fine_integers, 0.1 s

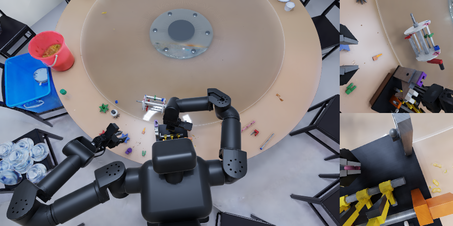R 308 -11 92, 2 4 -100, -94 34 -1, 7. L 255 289 219, 36 -44 -82, -77 -64 0, 37. Camera 10 4 1258, 33 -1 -94, -9 -100 -2
30753,-1135,9192,-17873,25404,287,678,25451,28935,21932,25098,-11799,7891,3692

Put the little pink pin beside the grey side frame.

30632,-1159,8544,-17863,25432,290,0,25445,28965,21913,25110,-11774,7893,3788
